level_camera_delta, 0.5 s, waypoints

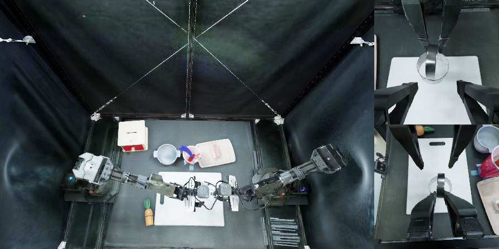R 160 1043 140, -70 71 1, 1 0 100, 13. L 94 1037 138, 67 75 0, -2 2 -100, 51. Camera 1212, 2 90 44, 100 -2 0

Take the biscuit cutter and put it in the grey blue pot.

R500500500500500500487 L516478500498499493499
